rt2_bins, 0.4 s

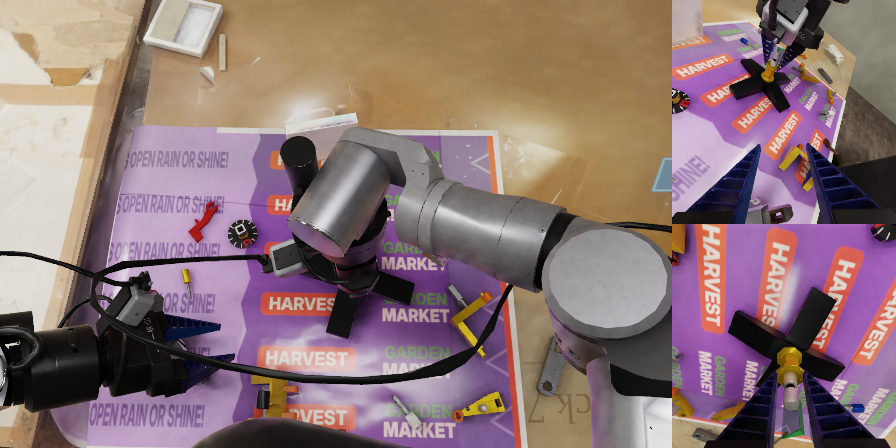R 374 18 75, -4 0 -100, 90 43 -3, 30. L 223 169 118, 43 -78 -46, -64 -62 45, 55. Camera 153 -4 862, 34 7 -94, 21 -98 0

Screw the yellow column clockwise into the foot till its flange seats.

0 129 127 126 127 128 23 255 128 128 128 128 128 128 118
